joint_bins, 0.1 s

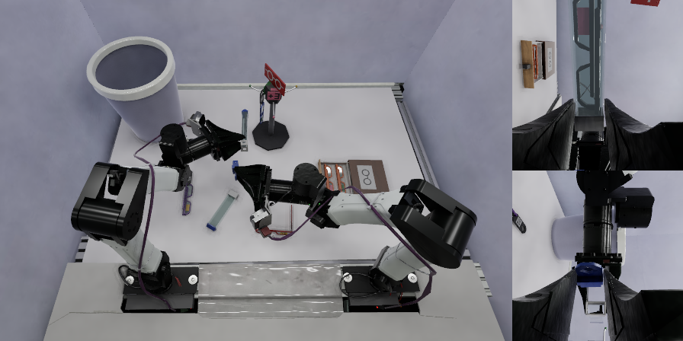R joints 52 92 36 54 -29 -87, 237 87 206, 14 99 -5, 8 4 100, 28. L joints -12 98 38 55 48 -92, 354 83 201, 51 -86 -5, 11 0 99, 30. Camera -112 42 851, 49 0 -87, -1 -100 0

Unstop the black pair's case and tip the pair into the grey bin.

128 129 127 130 127 128 0 128 128 128 128 128 128 0
